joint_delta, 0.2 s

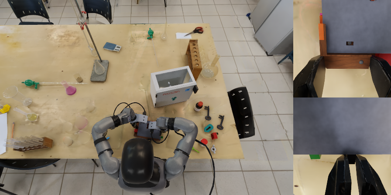R joints -95 -47 92 -14 70 75 16, 238 -126 34, -1 -12 -99, 99 -16 1, 10. L joints -94 45 -94 3 -38 40 -49, 288 47 35, -4 -25 -97, -99 15 1, 53. Camera -12 -25 1024, 44 1 -90, 0 -100 -1

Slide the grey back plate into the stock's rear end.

R495504485496500482500490 L500499503497499497500515
